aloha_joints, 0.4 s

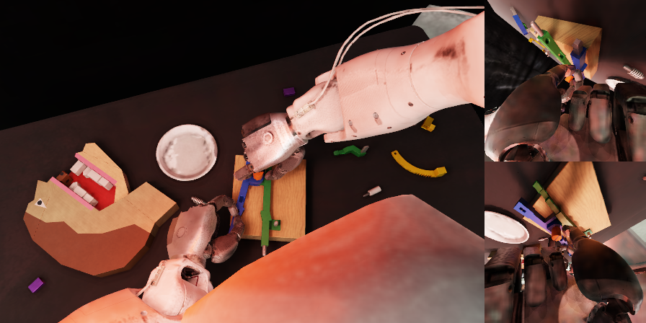R joints 116 -10 -72 85 -90 -44 15, 411 -62 85, 3 11 -99, -40 -91 -12, 26, tips -52 -75 197, -49 -109 197, -28 -77 96, -8 -81 89, 9 -88 81. L joints 79 -44 -38 110 -83 -52 -29, 356 2 65, 14 -70 -70, 98 20 0, 0, tips -46 89 187, -45 95 187, -29 79 95, -10 81 92, 9 87 82. Camera 186 62 801, 34 -14 -93, -37 -93 0
[1.384, -0.761, -0.656, 1.913, -1.446, -0.906, -0.511, 0.00, -0.046, 0.089, 0.187, -0.045, 0.095, 0.187, -0.029, 0.079, 0.095, -0.010, 0.081, 0.092, 0.009, 0.087, 0.082, 2.021, -0.169, -1.252, 1.492, -1.579, -0.762, 0.269, 0.28, -0.052, -0.075, 0.197, -0.049, -0.109, 0.197, -0.028, -0.077, 0.096, -0.008, -0.081, 0.089, 0.009, -0.088, 0.081]

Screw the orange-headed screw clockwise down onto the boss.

[1.385, -0.760, -0.658, 1.914, -1.445, -0.901, -0.516, 0.00, -0.046, 0.089, 0.187, -0.045, 0.095, 0.187, -0.029, 0.079, 0.095, -0.010, 0.081, 0.092, 0.009, 0.087, 0.082, 1.989, -0.189, -1.215, 1.427, -1.628, -0.771, 0.367, 0.00, -0.049, -0.081, 0.194, -0.047, -0.106, 0.196, -0.028, -0.077, 0.096, -0.008, -0.081, 0.089, 0.009, -0.088, 0.081]
